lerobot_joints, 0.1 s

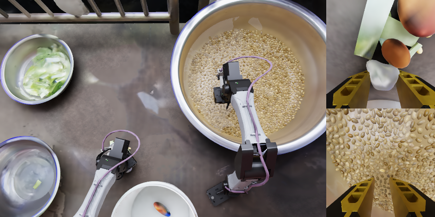R joints -25 105 83 -58 -1 -2, 344 -465 95, 16 -5 -99, -39 -92 -2, 30. L joints -42 122 89 -57 0 -53, 296 43 12, 0 0 -100, 19 -98 0, 45. Camera 192 -170 1083, 23 -5 -97, -47 -88 -7
{"right_j1.pos": -25.1, "right_j2.pos": 105.0, "right_j3.pos": 82.7, "right_j4.pos": -58.1, "right_j5.pos": -1.4, "right_j6.pos": -1.9, "right_grip.pos": 32, "left_j1.pos": -41.9, "left_j2.pos": 122.5, "left_j3.pos": 89.2, "left_j4.pos": -56.6, "left_j5.pos": 0.1, "left_j6.pos": -52.7, "left_grip.pos": 48}

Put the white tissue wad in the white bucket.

{"right_j1.pos": -24.3, "right_j2.pos": 105.0, "right_j3.pos": 85.1, "right_j4.pos": -62.3, "right_j5.pos": -0.7, "right_j6.pos": -3.6, "right_grip.pos": 33, "left_j1.pos": -42.0, "left_j2.pos": 115.9, "left_j3.pos": 89.7, "left_j4.pos": -59.4, "left_j5.pos": 0.0, "left_j6.pos": -52.3, "left_grip.pos": 42}
